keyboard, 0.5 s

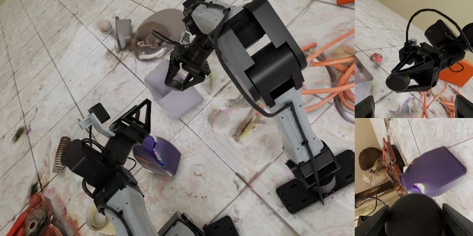R -273 490 508, -86 46 -23, 48 88 -3, 49. L -332 419 395, 44 3 90, 79 -49 -37, 73. Camera 708, -39 72 57, 88 48 0

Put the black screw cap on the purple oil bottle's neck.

R> a9 r35 s18 k6 j2 x29 L> d5 r7 w7 i1 j1 x1
